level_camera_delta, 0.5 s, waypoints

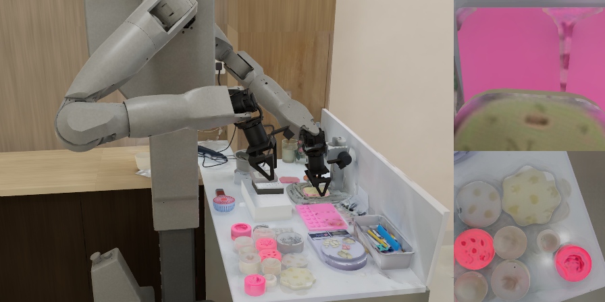R 126 570 1401, 40 91 -7, -19 0 -98, 89. L 344 824 1838, 15 99 1, 12 -1 -99, 72. Base. Camera 918, 0 34 94, 100 0 0

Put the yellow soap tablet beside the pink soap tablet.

R500500500 L437452508500506501494
